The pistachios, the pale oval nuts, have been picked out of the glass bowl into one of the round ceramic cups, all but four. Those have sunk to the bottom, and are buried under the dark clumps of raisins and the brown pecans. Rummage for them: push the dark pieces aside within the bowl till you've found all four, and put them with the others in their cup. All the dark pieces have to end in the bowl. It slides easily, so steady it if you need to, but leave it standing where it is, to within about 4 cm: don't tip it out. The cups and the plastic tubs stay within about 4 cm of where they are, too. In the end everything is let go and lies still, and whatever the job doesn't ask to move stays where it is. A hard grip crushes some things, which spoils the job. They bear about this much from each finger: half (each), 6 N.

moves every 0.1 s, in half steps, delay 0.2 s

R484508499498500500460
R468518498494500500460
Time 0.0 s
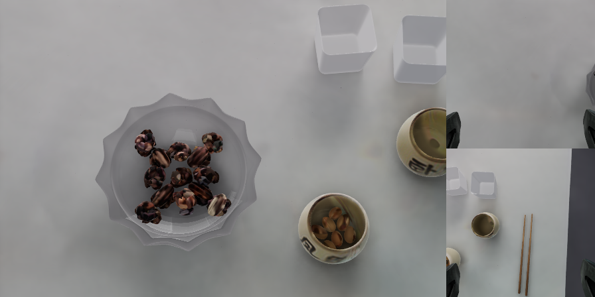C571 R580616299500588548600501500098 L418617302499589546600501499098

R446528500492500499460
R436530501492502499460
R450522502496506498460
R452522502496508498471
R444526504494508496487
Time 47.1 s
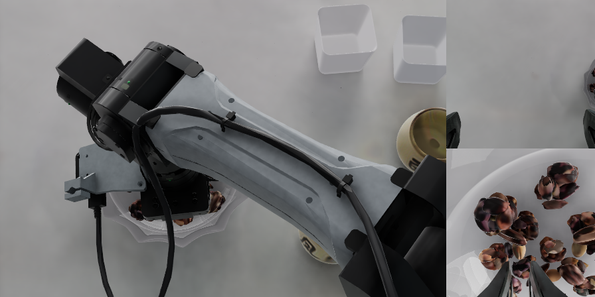C571 R485683296503600496490504599017 L418617302499589546600501499098

hold
hold
R500508500
R500514500
R500520500
R502524498
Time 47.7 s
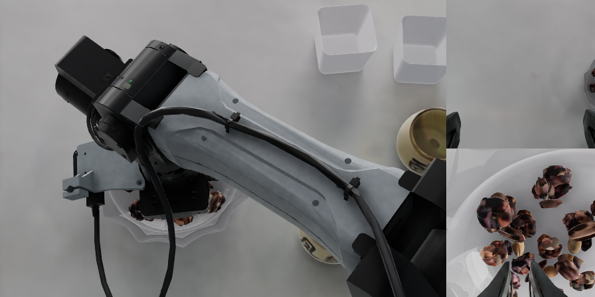C571 R485682296502600497490503599017 L418617302499589546600501499098

R502526498
R504526498
R504522498
R502524498
R500526500
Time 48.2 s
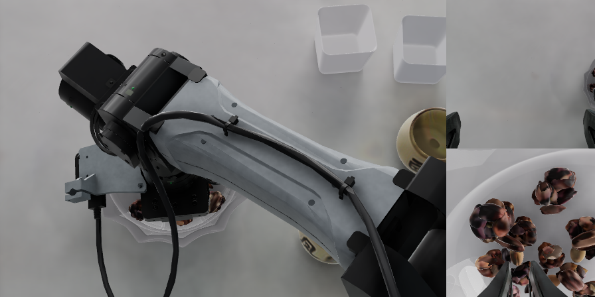C571 R484685297501600498490502599017 L418617302499589546600501499098

R500524500
R502524498
R504524498496500494500
R504524498496500494500
R504524498496500494500
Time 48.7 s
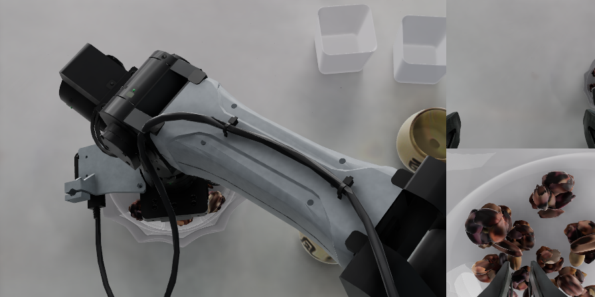C571 R484685297501600499490501599017 L418617302499589546600501499098

R504524498496500494500
R504524498496500494500
R504518498
R502508500
R500504500
R500504500
R498504502
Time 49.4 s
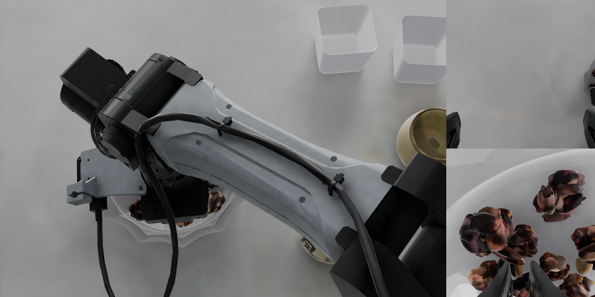C571 R484687297502600497490503599017 L418617302499589546600501499098

R498504500
R498504500
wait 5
R502504500500500500495
R500502500500500500495
R502504500500500500495
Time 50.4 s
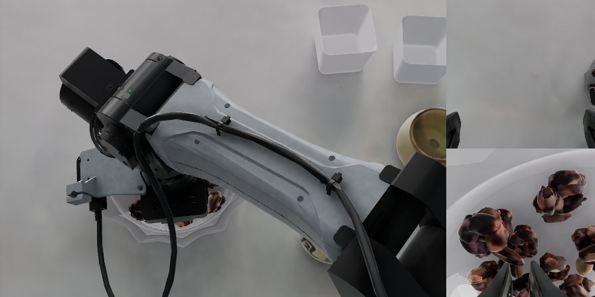C571 R484688297503600497490503599016 L418617302499589546600501499098

R502504500500500500495
R502504500500500500495
R502504500500500500495
R502504500500500500495
R502502500500500500495
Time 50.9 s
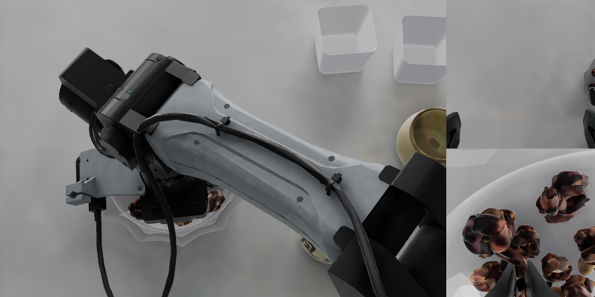C571 R484688297502600497490503599010 L418617302499589546600501499098

R498498504502500500509
R491494509504500502500
R496480506
R500468502
R498438502
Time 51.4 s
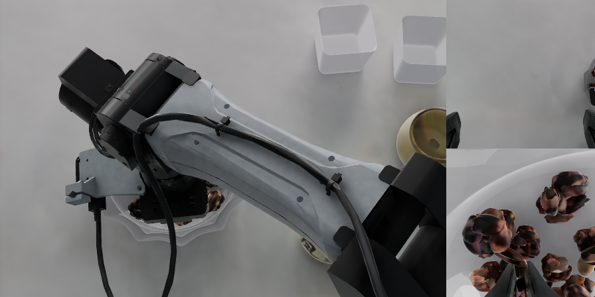C571 R484688297502600497490503599010 L418617302499589546600501499098

R496408504
R506382506507500508500
R515370507509500511500
R546390499509500509500
R558394500513500515500
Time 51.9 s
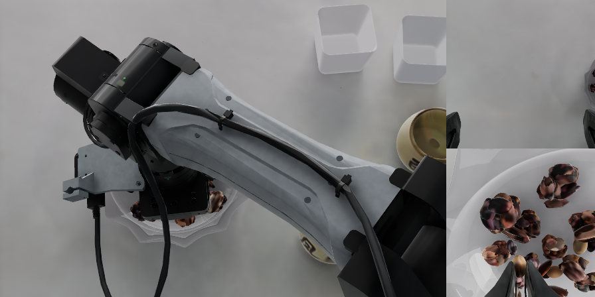C571 R486681295507600494490507599010 L418617302499589546600501499098

R578410496513498515500
R564432499511498511500
R566448493509496509500
R572456491509496509500
R587454487509496507500
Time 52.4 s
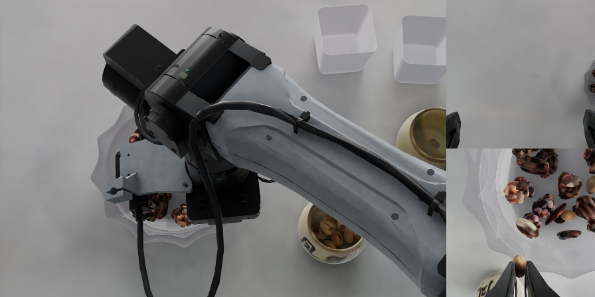C571 R498673292505600494492506599010 L418617302499589546600501499098

R568448495509496509500
R564452495511494509500
R562460493509494509500
R566462491509494507500
R554460496511496507500
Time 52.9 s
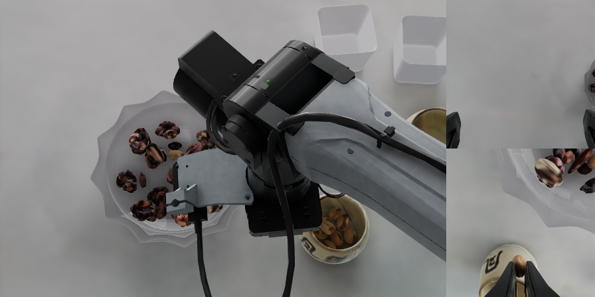C571 R512672289505600493492507599010 L418617302499589546600501499098

R538462497511494509500
R530470502511494507500
R524478502509496507500
R522480502509496507500
R520478502509496507500
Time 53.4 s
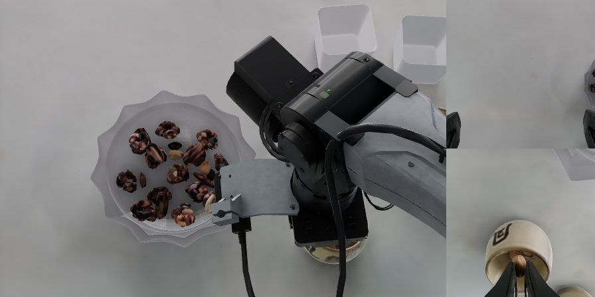C571 R521672287505600493491508599010 L418617302499589546600501499098

R518474503511496507500
R516474503511498507500
R516476503511498507500
R514474505511498507500
R511470507511498507500
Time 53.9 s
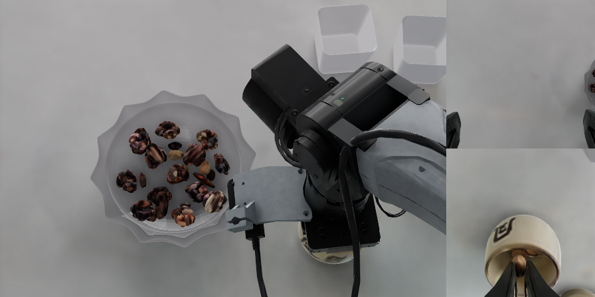C571 R524675286505600492491508599010 L418617302499589546600501499098

R507466508511498507500
R505466508511498507500
R505466508511498507500
R505466508511498507500
R505470508508498505500
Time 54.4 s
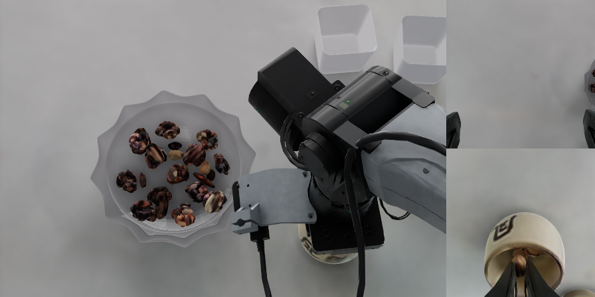C571 R525676286505600492491508599010 L418617302499589546600501499098

R502482504506498504500
R502492502
R502496500
hold
hold
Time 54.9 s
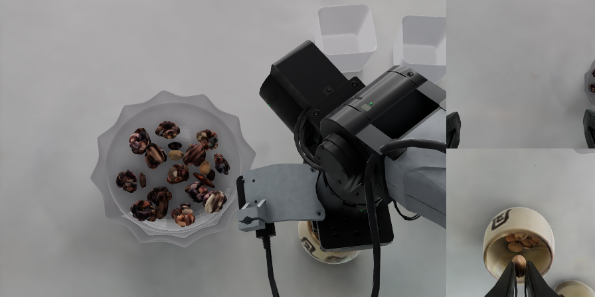C571 R525672287502600497490503599010 L418617302499589546600501499098

hold
R499510492
R501520486
R499520486
R495520492
R494520498
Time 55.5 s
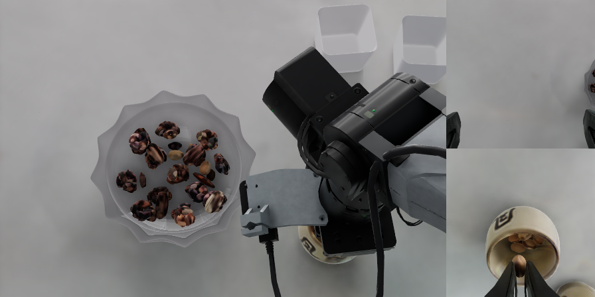C571 R526673286502600497490503599010 L418617302499589546600501499098

R494520498
R494522498
R494518498
R494520498
R492522501
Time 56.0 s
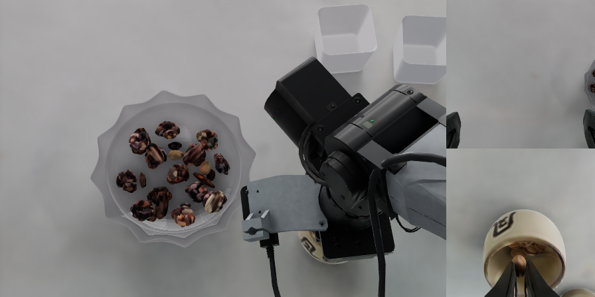C571 R526677285501600498490503599010 L418617302499589546600501499098

R492522501
R494520498496502496514
R496520496494502496506
R496518496496502496500
R496516496
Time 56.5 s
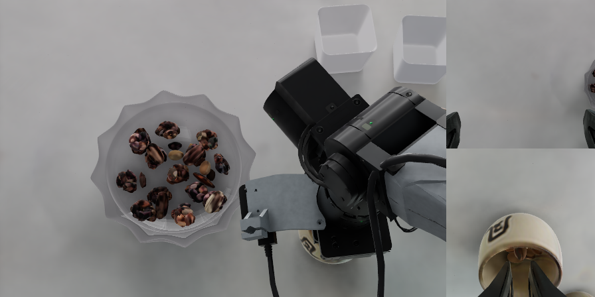C571 R526677286500600499490501599016 L418617302499589546600501499098

R496516496
R496514496
R496508496
R498504496
hold
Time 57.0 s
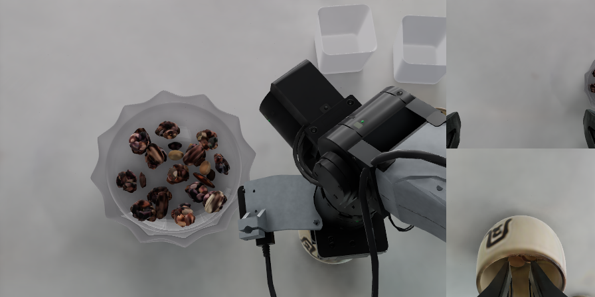C571 R526679286502600497490503599017 L418617302499589546600501499098

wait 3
R496490506
R493478513
R487452517
R480426524
R455428537504498506500
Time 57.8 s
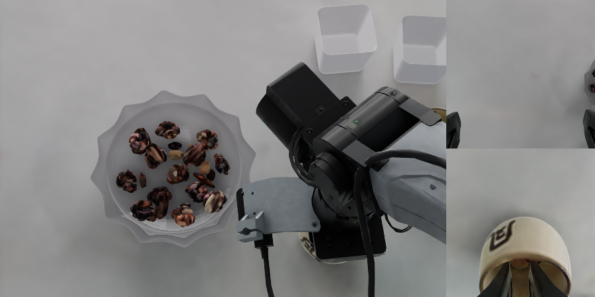C571 R526679285503600495491505599017 L418617302499589546600501499098

R433442545506498506500
R435464539
R434476535
R429482539
R429484539
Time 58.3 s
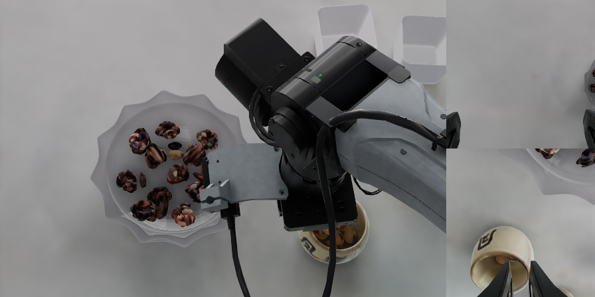C571 R517670291503600496489504599017 L418617302499589546600501499098

R429488539
R427484544
R422486550
R445488536
R444490534
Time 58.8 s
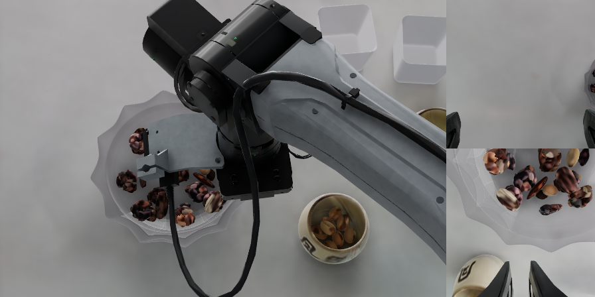C571 R502670299503600496489504599017 L418617302499589546600501499098

R439488537
R425492546
R438514535
R456526525
R471526518
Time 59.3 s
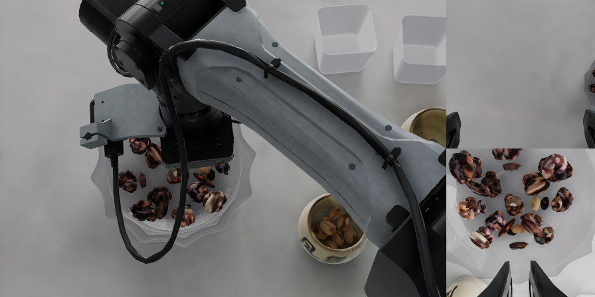C571 R489671306503600497489504599017 L418617302499589546600501499098

R479514516
R483510515
R485510513
R489512509
R496516504
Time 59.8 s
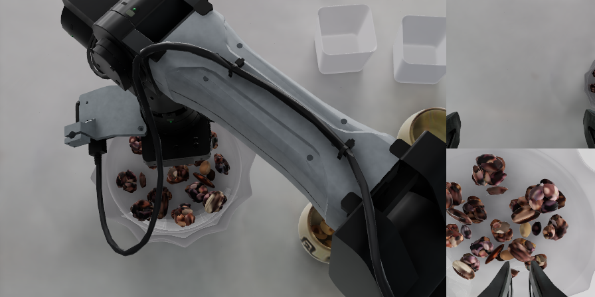C571 R485677309504600496490504599017 L418617302499589546600501499098

R500520500
R500520500
R500522500
R500520498
R502512498
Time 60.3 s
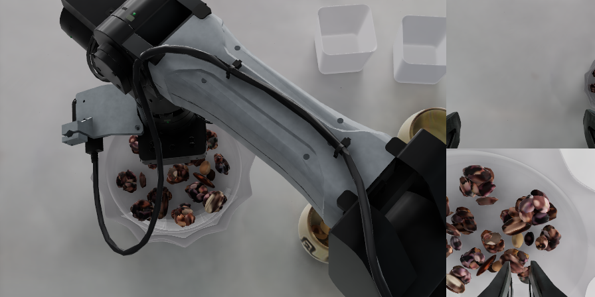C571 R484679310502600498490502599017 L418617302499589546600501499098

R500508498
R500506500
R500506500
R500506500
R500504500
hold
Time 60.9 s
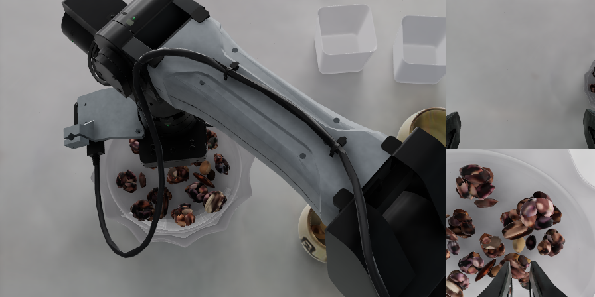C571 R484681310502600498490503599017 L418617302499589546600501499098

hold
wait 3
R496502496
R493508492
R493514492
R499520492
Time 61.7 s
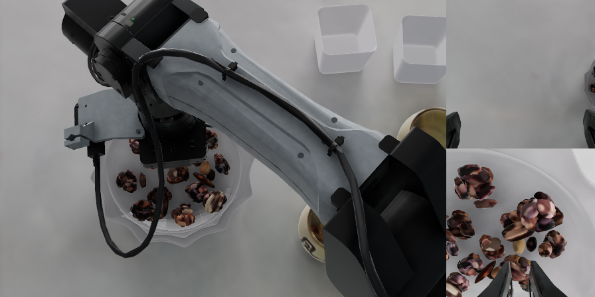C571 R484682310503600497490503599017 L418617302499589546600501499098

R502518494
R504518496
R502514496
R502514498
R500516498
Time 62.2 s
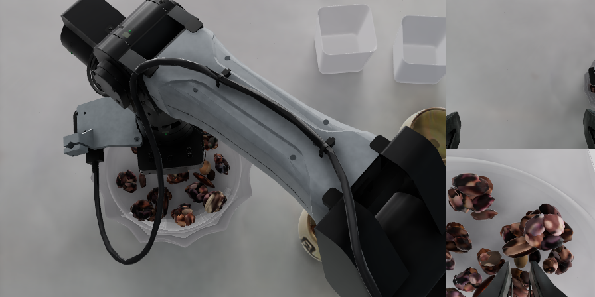C571 R483685309502600498489503599017 L418617302499589546600501499098

R500514498
R502512498
R502508496
R502506496
R502506496
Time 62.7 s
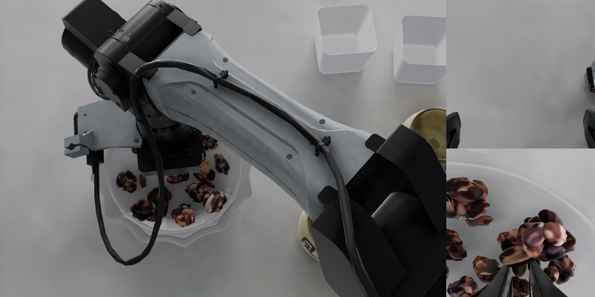C571 R483687309502600498490502599017 L418617302499589546600501499098

R502506496
R502506496
R502506496
R504506496
R504504496
R504504496
R504504496
R502504496
R502504496
R504504496498500498495
R504504498498500498495
R504504496496500498495
R502504496496500498495
R500504498498500500495
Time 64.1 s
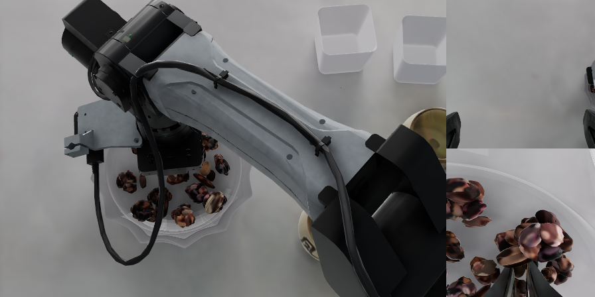C571 R483687310502600498490502599012 L418617302499589546600501499098

R500504498498500500495
R500504498498500498495
R500504498498500500495
R494498504500500502509
R489498511
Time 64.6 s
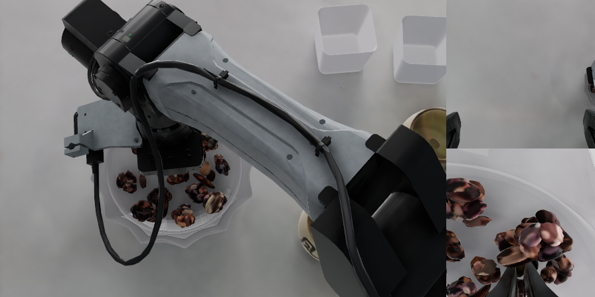C571 R483687309502600498490502599005 L418617302499589546600501499098

R489486511500500502496
R487474513502500504495
R500500500500500500500
hold
hold
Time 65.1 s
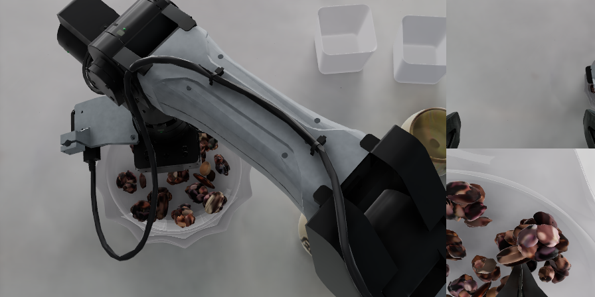C571 R482687310503600497490504599000 L418617302499589546600501499098

hold
R502500498500500500516
R502498498500500500516
R502500498500500500511
hold
hold
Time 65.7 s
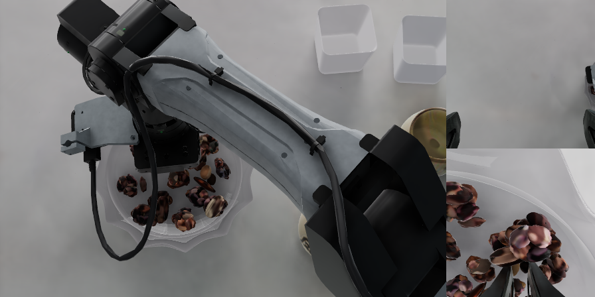C571 R482687310503600497490504599015 L418617302499589546600501499098

hold
R504504496
R505508492
R507512489
R509514485
R511514483
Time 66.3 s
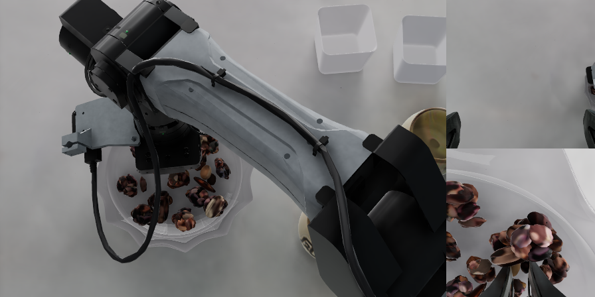C571 R482687309502600498490503599016 L418617302499589546600501499098

R505508490
R502506494500500498500
R500506496
R502506496
R502506496
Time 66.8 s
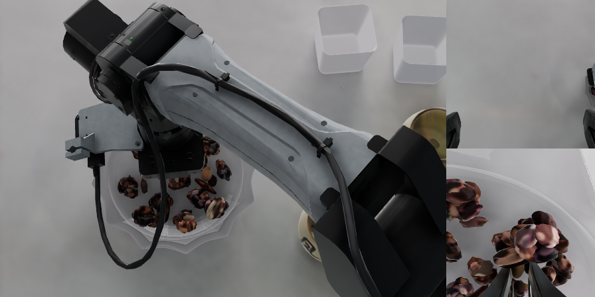C571 R483687309502600498490502599016 L418617302499589546600501499098

R502506496
R502506496
R502506496
R502506496
R502506496
R502506496
R502506496
R502506496
R502506496
R502506496
R502504498500500498506
R502500498500500498506
R496496504502500500500
R491492513504500504500
R489482515
R491472513
R487452515504500504494
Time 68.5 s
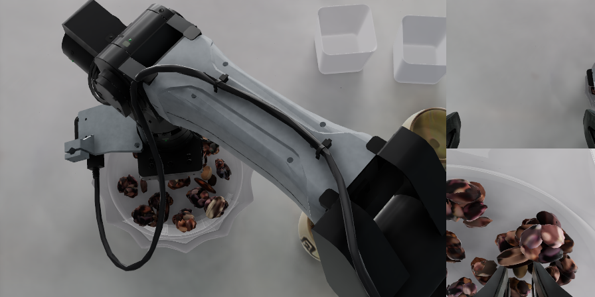C571 R483687308502600498490503599021 L418617302499589546600501499098

R487434517504500506493
R483418519509500507500
R483410519509500509500
R491442511509500509500
R496474504509500509500
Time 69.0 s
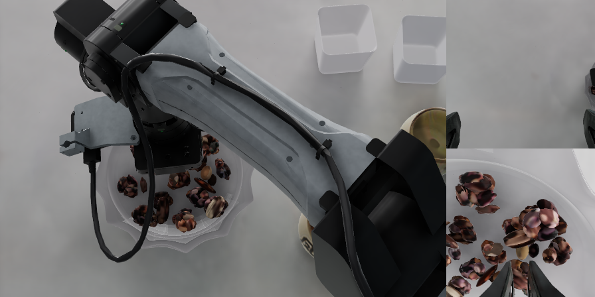C571 R483683308505600495490506599015 L418617302499589546600501499098

R508492493506500506500
R508472493509500509500
R496450502513500513500
R491452509513500513500
R487460513511500511500
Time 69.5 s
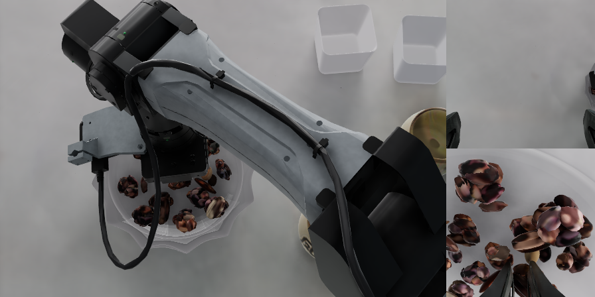C571 R486686306508599493490508599015 L418617302499589546600501499098

R487462513511500511500
R485468513511500511500
R487468513511500511500
R487468513509500509500
R489468511509500509500
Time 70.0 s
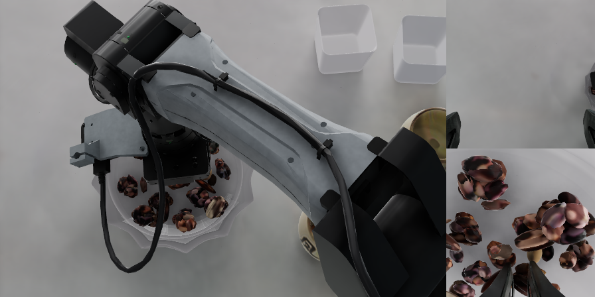C571 R486686305507600493490507599015 L418617302499589546600501499098

R489468511509500509500
R489468511509500509500
R489468511509500509500
R491468509509500507500
R492470507506500506500
R494472504504500506500
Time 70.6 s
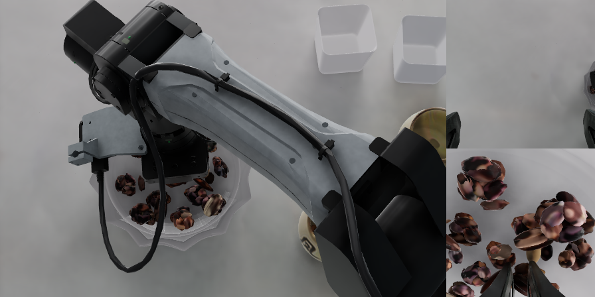C571 R485686306505600495490506599015 L418617302499589546600501499098

R496478504
R496484504
R498492502
R498498502
hold
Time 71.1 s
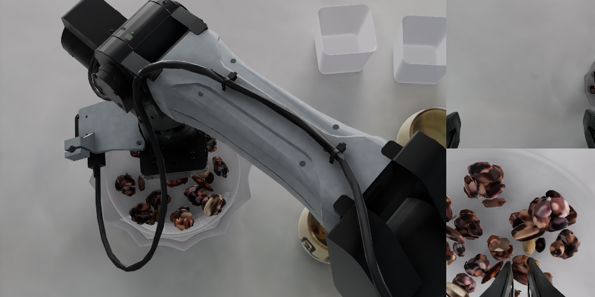C571 R484683307503600497490503599015 L418617302499589546600501499098

hold
hold
R498498502
R498498502
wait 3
R500506500
R498512500
R500518500
R500526500
R504532496
R509536491496500494500
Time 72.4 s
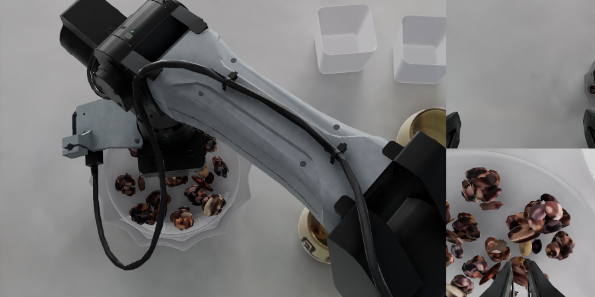C571 R483682307501600498490502599015 L418617302499589546600501499098

R513534489495500492500
R509536491496500494500
R510540493496500494500
R509538491495500492500
R511536489493500492500
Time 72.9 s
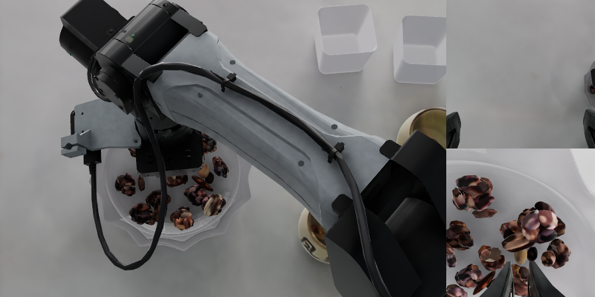C571 R482684308500600500490500599015 L418617302499589546600501499098

R511536489493500492500
R511536489493500492500
R513536489493500492500
R511536489493500492500
R511532491495500492500
R508524493496500494500
R506522496498500494500
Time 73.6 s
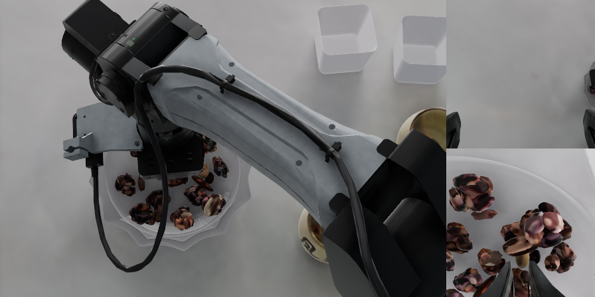C571 R483685308500600499490501599015 L418617302499589546600501499098

R504516498
R504512498
R504512498
R504510498
R504510496
R504510496
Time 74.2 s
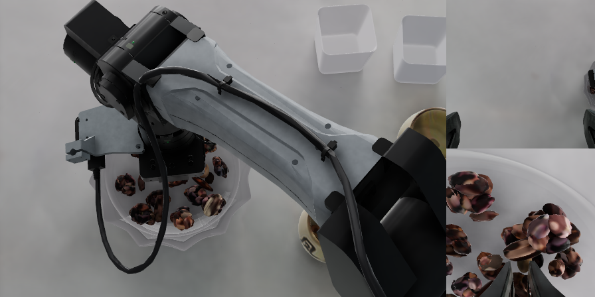C571 R483687308501600498490502599015 L418617302499589546600501499098

R502508496
hold
R500496502
R500494502
R500494502
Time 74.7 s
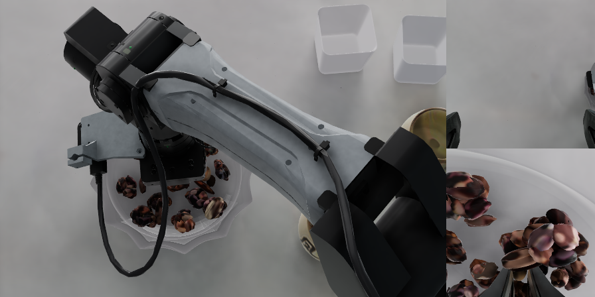C571 R484689307503600498490503599015 L418617302499589546600501499098

R500494502
R500494502
R500494502
R500494502
R500494502
R500494502500500502495
R500494502500500502495
R500494502500500502495
R500494502500500502495
R500494502500500502495
R500494502500500502495
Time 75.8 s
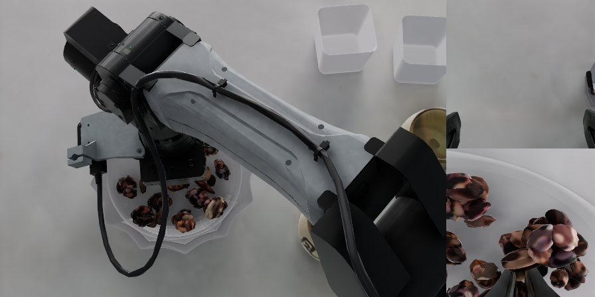C571 R484689307503600498490503599011 L418617302499589546600501499098

R500494502500500502509
R494490506502500504500
R489484513502500506500
R487474511502500506500
R487462513504500506500
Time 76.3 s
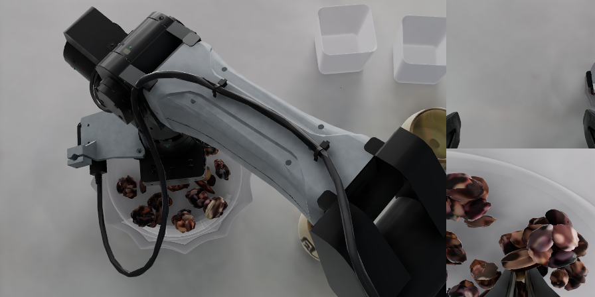C571 R484689307503600498490503599011 L418617302499589546600501499098

R483434515504502506500
R481410517505502508500
R491394515507516510500
R503392508509528509500
R529416492507536508500
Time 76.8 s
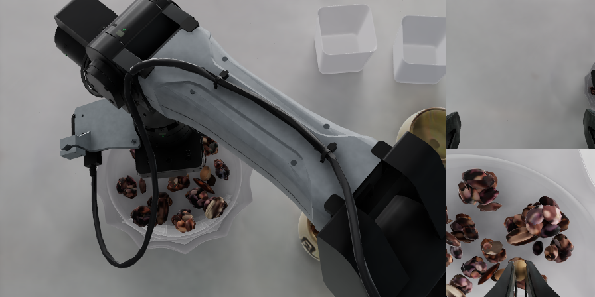C571 R483681307504600496490504599011 L418617302499589546600501499098

R545426483511538511500
R566428475511540511500
R574432474511540511500
R574446474511540509500
R574458470509540507500
